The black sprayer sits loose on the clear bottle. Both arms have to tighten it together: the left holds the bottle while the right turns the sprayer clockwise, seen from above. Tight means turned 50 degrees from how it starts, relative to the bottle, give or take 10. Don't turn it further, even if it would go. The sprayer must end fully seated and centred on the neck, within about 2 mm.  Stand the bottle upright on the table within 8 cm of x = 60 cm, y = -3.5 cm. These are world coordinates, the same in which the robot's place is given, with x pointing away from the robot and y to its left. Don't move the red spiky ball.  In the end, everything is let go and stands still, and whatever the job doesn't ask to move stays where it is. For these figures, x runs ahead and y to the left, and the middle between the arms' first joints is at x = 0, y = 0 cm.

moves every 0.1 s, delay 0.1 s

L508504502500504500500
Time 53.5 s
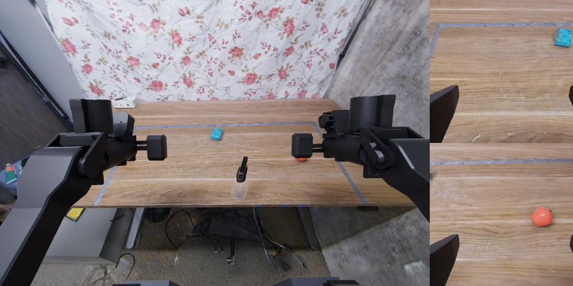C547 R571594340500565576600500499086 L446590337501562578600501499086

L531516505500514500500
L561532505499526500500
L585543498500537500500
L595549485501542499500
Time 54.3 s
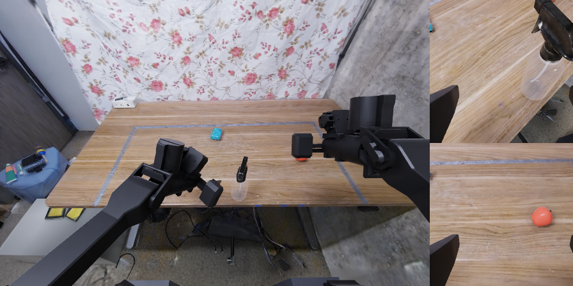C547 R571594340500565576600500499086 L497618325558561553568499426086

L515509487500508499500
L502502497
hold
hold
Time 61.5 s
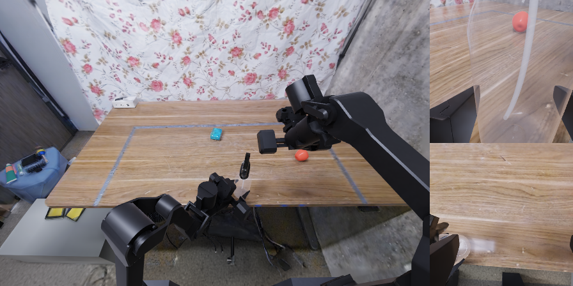C547 R549601341496588547600501507086 L525647335576524561563499422053

R493503500496499500500 L511497508500492500490
R494504500496500499500 L510498508500491500490
R493503500496500500500 L511498509500490500490
R493503500497499500500 L511499509500489500490
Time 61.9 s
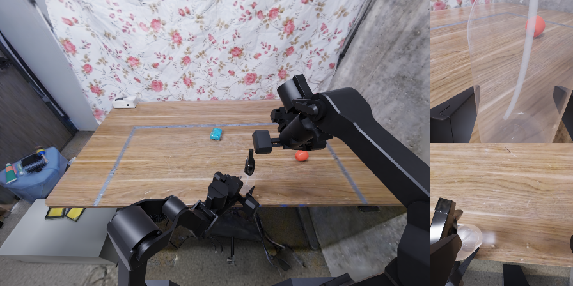C547 R547602341496591542600501508086 L529646338568524570572500430053

R493503500497499500500 L510500508500490500490
R493503501 L509499508500491500490
R496502500498500500500 L507500505500494500490
R496503500 L506499505501494500490
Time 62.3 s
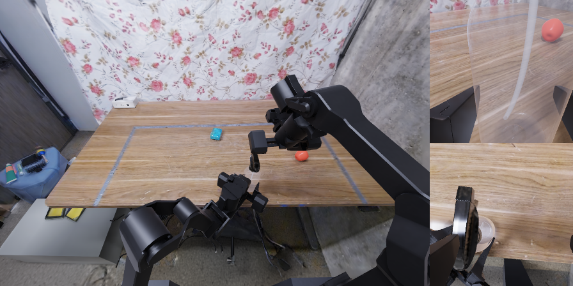C547 R544603341496592538600501508086 L533646341558524578580500440053

R496502500499499500500 L506500506501494500490
R495502500 L507499506500494500490
R497501500499499500500 L505499503500497500490
R498502501 L504499503500497500490
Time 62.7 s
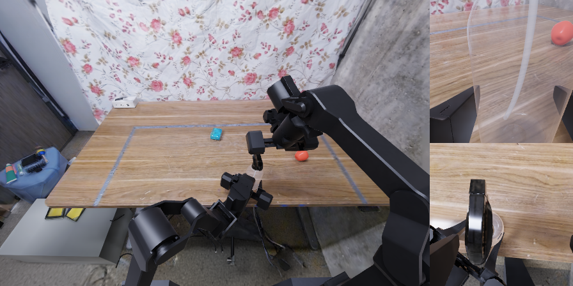C547 R543604341496593537600501509086 L535646343552524582584501446053

R497502501 L504500504500497499490
R497502500499499499500 L505499504500496500490
R497501500 L505500503500497500490
L504500503
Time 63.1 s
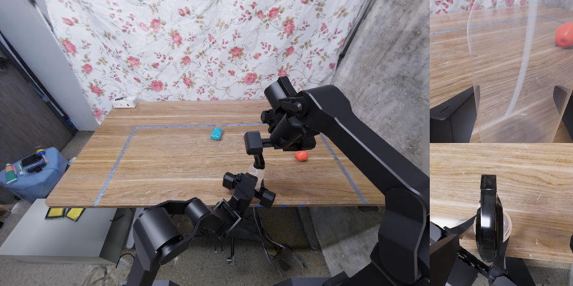C547 R541604341496593536600501510086 L537646344549524584587501450053

R499501500 L503501503500499500490
R498501500 L503499503500498500490
R498502500 L504499503
R498502500500499500500 L505499503
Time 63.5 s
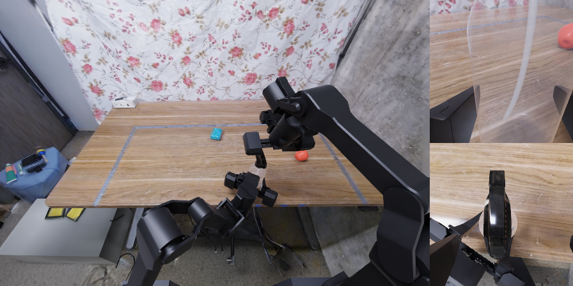C547 R541605341496593536599500510086 L538646345547524585588501452053

L504500503500499500490
R499500500 L504500502
L504500503500498500490
R499501500 L504499503
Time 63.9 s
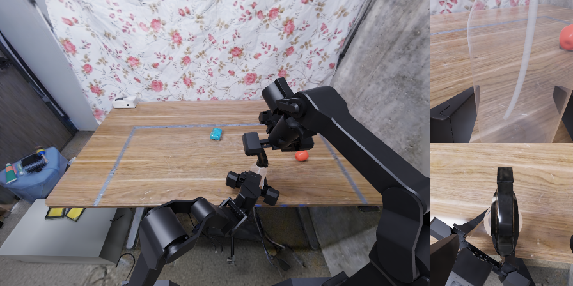C547 R540605341496593536599500510086 L540646346545524586588501453053

L504500503
R498501500 L504500502
R499501500 L503499501
hold
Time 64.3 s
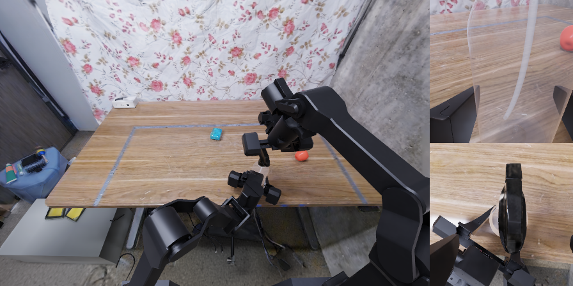C547 R540605341496593536599500511086 L541646347545524586589501454053

hold
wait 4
R500502501500499500494
R501505502500500500494
R500509504500500501493
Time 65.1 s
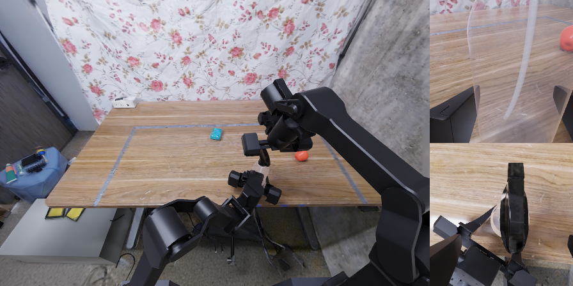C547 R540606341496593536599500511079 L541646347545524586589501454053

R501511504
R500507503
R500506503501500500496
R500507503
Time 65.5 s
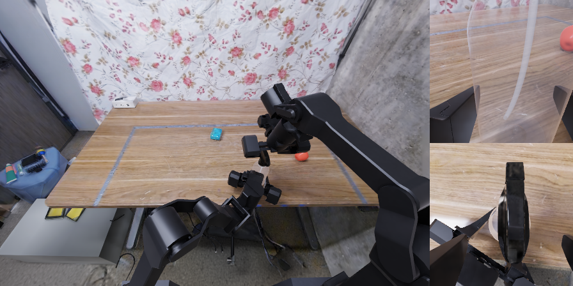C547 R540610343495593536599501511073 L541646347545524586589501454053

R501507502
R501506502
R500506502
R500507503
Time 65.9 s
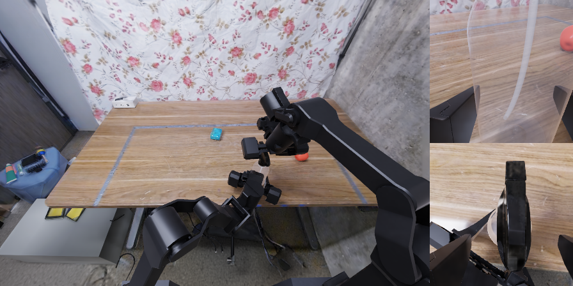C547 R540612343495593536599501511067 L541646347545524586589501454053

R501505502
R500504502501500500492
R500505502500500500492
R500505502500500500495
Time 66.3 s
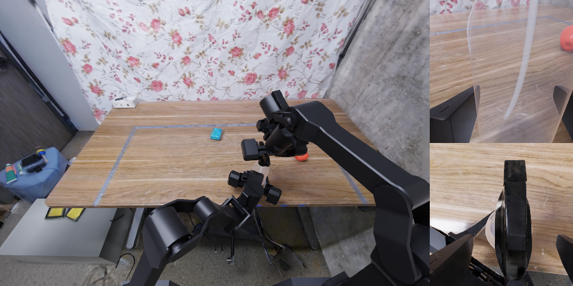C547 R541615344495593537599501511059 L541646347545524586589501454053

R501504501
R500504501
R500503501
R500502501500500500495
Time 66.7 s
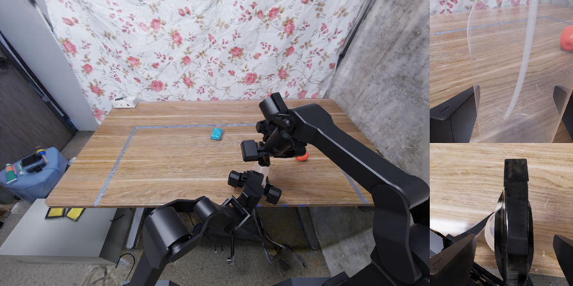C547 R541616345495593537599501511059 L541646347545524586589501454053

R500504501500500500495
R500505501
R500504501
R500503501
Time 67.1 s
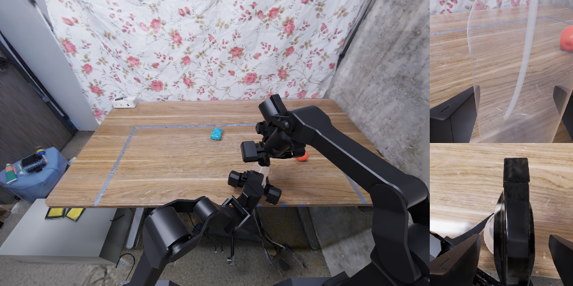C547 R541618345495593537599501511053 L541646347545524586589501454053

R500502501500500500496
R499504501
R500503501
hold
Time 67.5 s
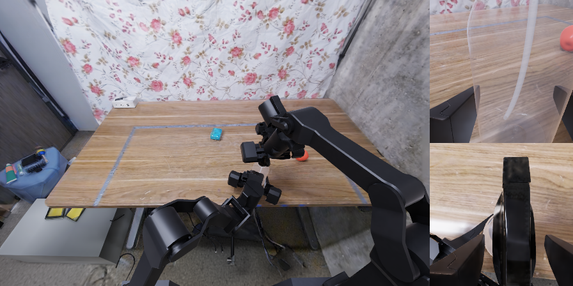C547 R541619346495593537599501511046 L541646347545524586589501454053

R500502500
R499501500500500500460
R500501500500500500460
R500500500500500500467
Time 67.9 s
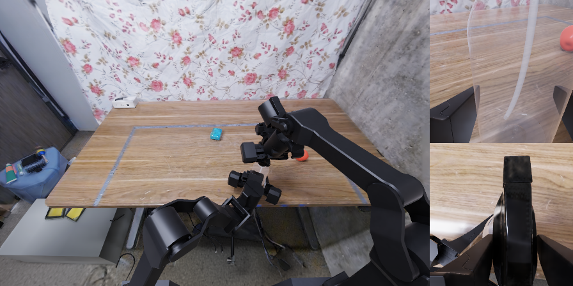C547 R540619346495593537599501511030 L541646347545524586589501454053

R501500500500500500473
R500500500500500500473
R500500500500500500473
R501500500500503499490
R501500500500506500490
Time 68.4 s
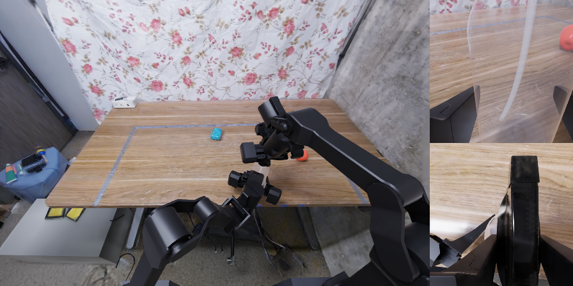C547 R540620346495593536599501511028 L541646347545524586589502454053

R500500500500511500490
R500500500500514500490
R501500500500517500490
R501500500500519500490
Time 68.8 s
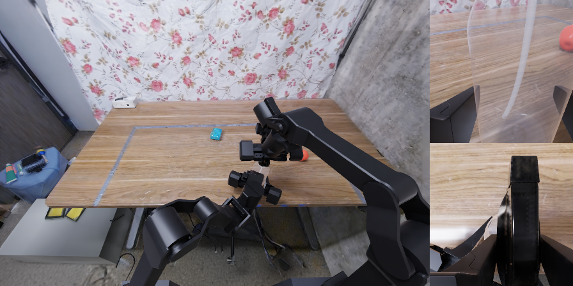C547 R540620346502593537600500495028 L542646347545524586589501454053

R501500500500520500490
R500500500500519500490
R501500500500519500490
R501501500500520499490
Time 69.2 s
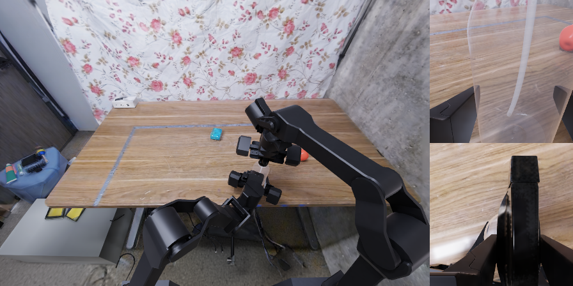C547 R541619346512593535595500469028 L542646347545524586589501454053

R501500500500520499490
R500500500500520500490
R501500499500518500490
R501501499500516500490
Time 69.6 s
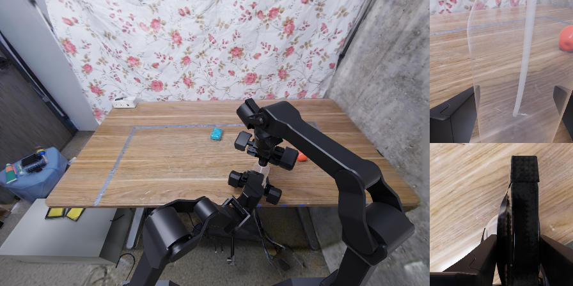C547 R541619345522593530583498444027 L542646347545524586588501453053

R500501500500512500490
R500500500500509500490
R500500500500505500490
hold
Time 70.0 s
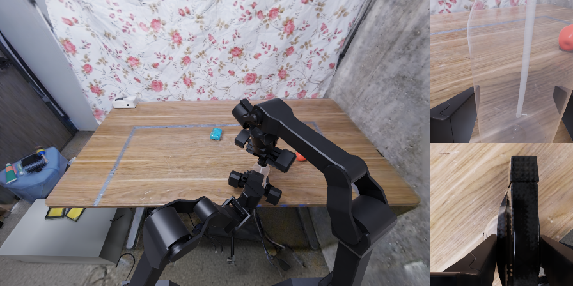C547 R541620345527592527573498432027 L542646347545524586588501453053

hold
hold
R500500500500500500521
R500500500500500500521
R500500500500500500520
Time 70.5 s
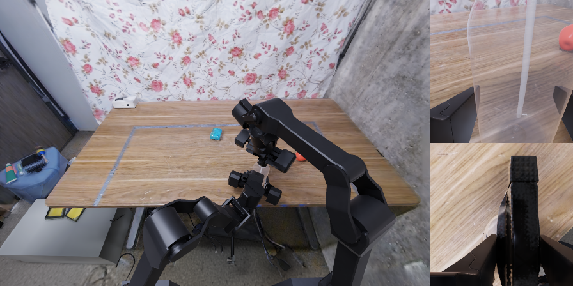C547 R541620345528592526572498431037 L541646347545524586589502454053

hold
hold
hold
hold
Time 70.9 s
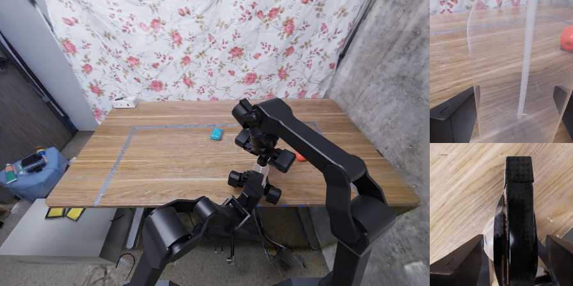C547 R541620345528592526572498431047 L541646347544524586589502454053

hold
R500498500500500500528
R499495499500500500528
R499490499500499500516
R498488498
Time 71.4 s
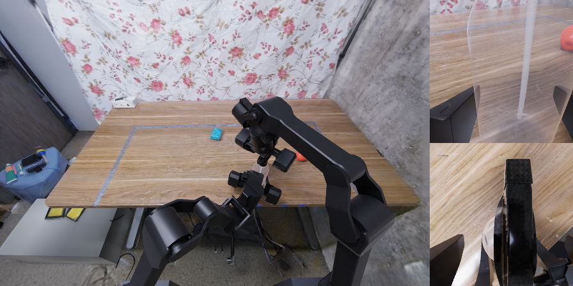C547 R541618345528592527572498431078 L541646347544524586589502454053

R498487498501497499500 L500500502
R498488498501496499500 L498500503
R499488498501496499500 L497499506500499500490
R499486498501496500500 L496500508500498500490
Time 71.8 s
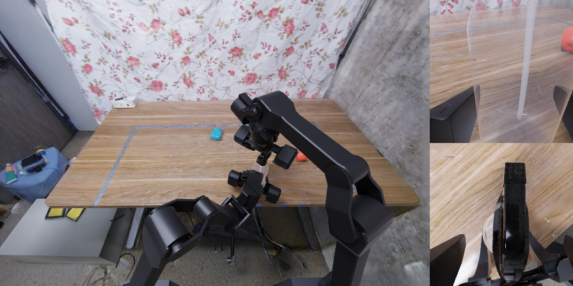C547 R540614345528592528575498434076 L541646348544524586589501454053

R499487498501495500500 L495500511
R499487498501494499500 L495500511500498500490
R499487498502495498500 L494499512
R499487497503495498500 L494500512
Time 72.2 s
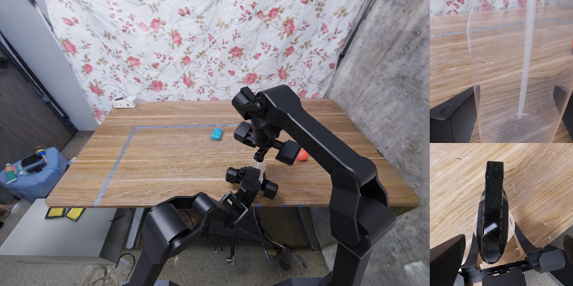C547 R540608344526591531579498439076 L539646352542524588590501456053

R501487497503494499500 L494501512
R502487497502494499500 L494501513500499500490
R504488496501495499500 L495500512
R504489495501495499500 L494500512
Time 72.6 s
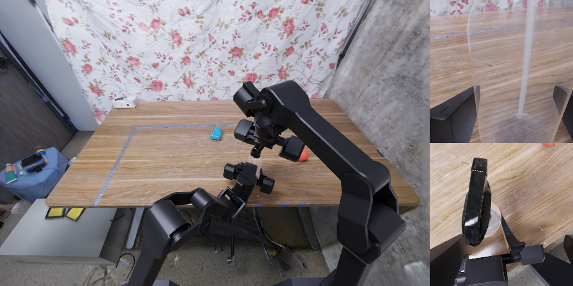C547 R540603343525590536584498446076 L537646357541524588590500457053

R507491495500496500500 L493499512
R509494494499496501500 L494500512
R511496494500497501500 L494501512
R511498494500497500500 L495500512
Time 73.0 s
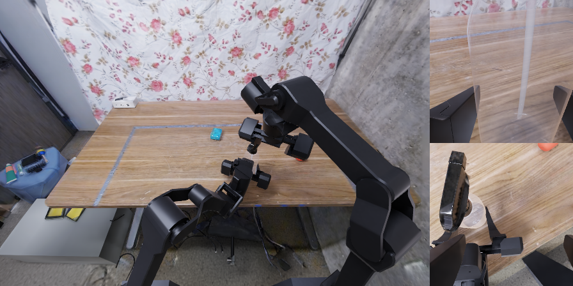C547 R543600341523590537587499450076 L535646362541524588591500458053

R509499496 L495500512
R508500497 L494500512
R504501498 L494500512500501500490
L494500512
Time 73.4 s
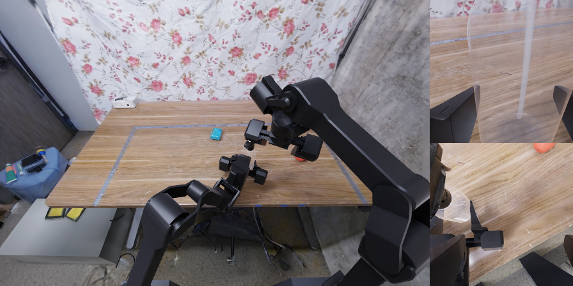C547 R547600339522590538588498452076 L533646366541524588590500457053

L494499512
L494500512500501501490
L494500512
L495501512500502500490
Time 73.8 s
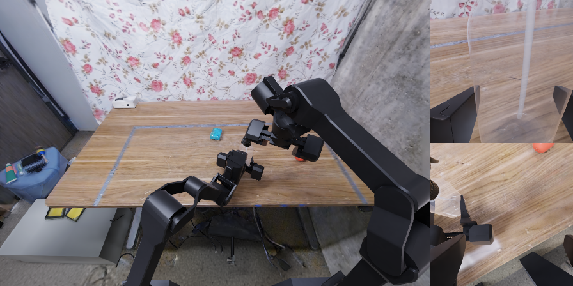C547 R547600339522590538587499452076 L530646371543524587590500456053

L494501512
L494501512
L494500512
L495500512500501501490
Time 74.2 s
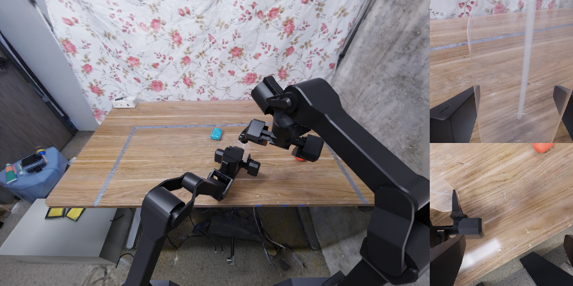C547 R547600339522590538588499452076 L528646376544524587589500455053

L494501512
L494500512
L494501512
L494501512500501500490
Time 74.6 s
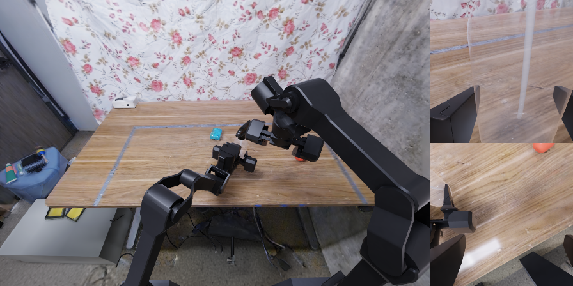C547 R547600339522590538588499452076 L526646381545524586589500454053

L494502512
L494502512
L495502512
L495502512
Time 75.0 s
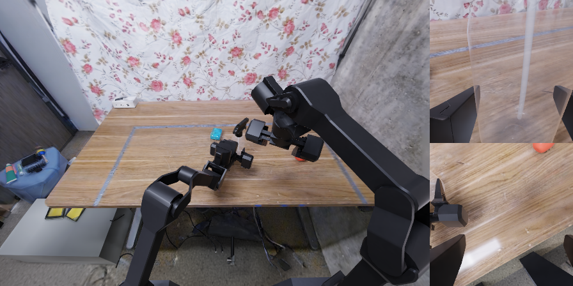C547 R547600339522590538588499452076 L524646385545524586588500453053

L495503511
L494505511
L495507509500499500490
L497507506
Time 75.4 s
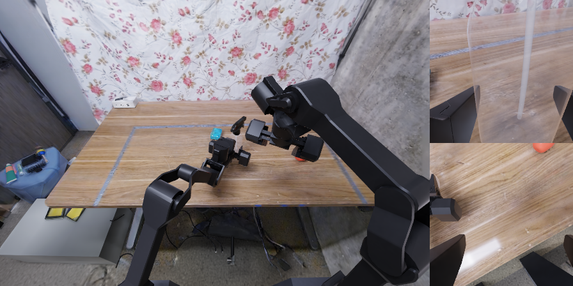C547 R547600339522590538588499452076 L522648390545524586589500453053

L498507504
L499505503
L499505501
L500503501
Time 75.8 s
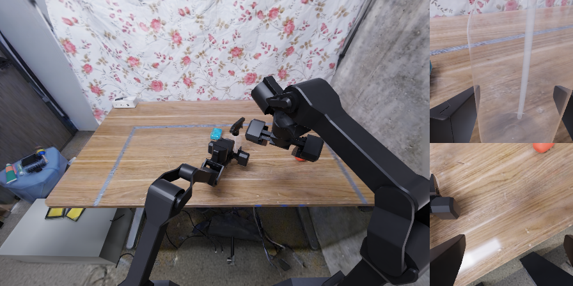C547 R547600339522590538588499452076 L521651391545524586589500454053

L500502501
L499503501
L499502500500500500514
L500501500500500500512
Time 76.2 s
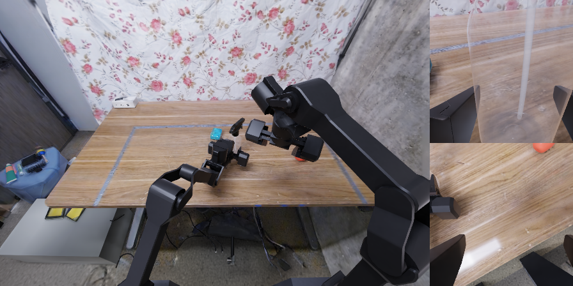C547 R547600339522590538588499452076 L521651391545524586589499454053

L500502499500500500534
L499502499500500500521
L498500498500500500511
L498501496
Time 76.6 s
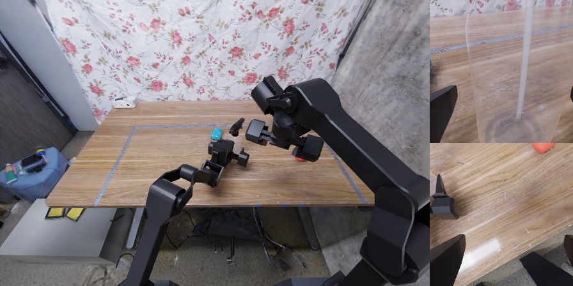C547 R547600339522590538588499452076 L521652391545524586589499454088

L496498493
L495497490
L494496489
L494496490
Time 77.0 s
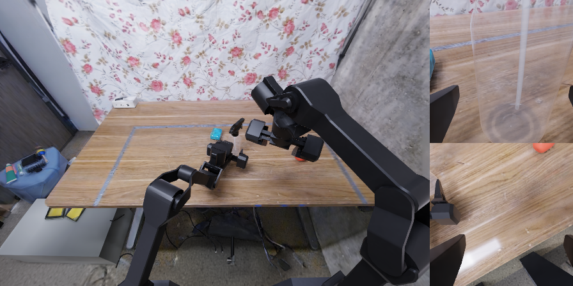C547 R547600339522590538588499452076 L520651388545524586589499454086

L495495490
L494495490
L495493491
L495494491
